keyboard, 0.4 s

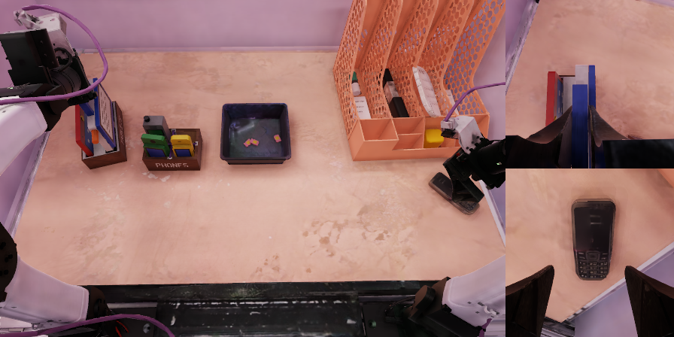R 484 642 308, -17 96 20, 76 0 65, 75. L -370 526 488, -22 54 81, 96 -3 27, 14. Camera 701, 0 88 48, 100 0 0

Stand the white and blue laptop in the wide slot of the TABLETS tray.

R> x1 L> f9 x14
